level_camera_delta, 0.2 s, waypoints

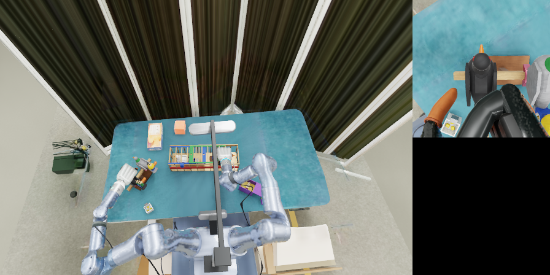R 52 1214 557, -58 81 1, 0 -2 100, 18, tips -35 95 112, -58 111 138, -43 77 79, -57 76 66, -73 78 57. L -464 1190 445, -13 99 10, 47 -3 88, 66, tips 17 82 132, 33 143 143, 30 84 80, 44 81 69, 59 84 56. Camera 1354, -2 86 51, 100 2 0

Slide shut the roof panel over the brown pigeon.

R531501501499502499482l500500500 L500500500499500500505t500502499i500499500l500500500
